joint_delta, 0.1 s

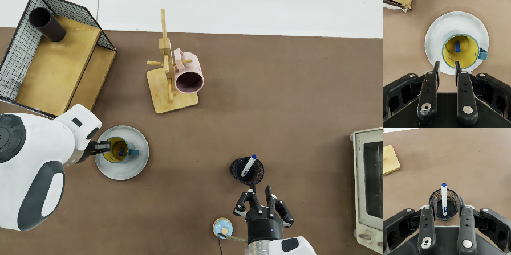R joints 6 -36 33 -154 -24 148 69, 412 -158 213, 65 -15 -74, -22 -98 0, 36. L joints 8 -6 -22 -122 -3 116 -15, 507 284 184, 0 0 -100, 9 -100 0, 24. Camera 483 30 864, 13 -1 -99, 2 -100 1

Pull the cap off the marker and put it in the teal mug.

R501501499499501500499499 L500496500493497502503501
